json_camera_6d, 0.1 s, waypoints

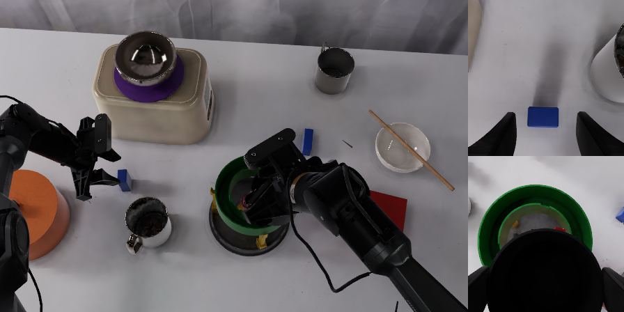R 71 54 807, -24 3 97, 85 -47 23, 86. L -240 26 974, 52 34 79, 9 89 -44, 46. Camera 981, 0 -44 -90
{"right": {"position": [0.071, 0.054, 0.807], "rotation": [-0.464, -0.881, -0.089, 0.852, -0.472, 0.226], "gripper": 0.086}, "left": {"position": [-0.240, 0.026, 0.974], "rotation": [0.851, -0.296, -0.434, 0.086, 0.894, -0.439], "gripper": 0.046}}

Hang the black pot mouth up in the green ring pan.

{"right": {"position": [0.054, 0.047, 0.808], "rotation": [-0.454, -0.882, -0.126, 0.855, -0.471, 0.218], "gripper": 0.045}, "left": {"position": [-0.241, 0.026, 0.974], "rotation": [0.853, -0.293, -0.432, 0.090, 0.897, -0.432], "gripper": 0.046}}
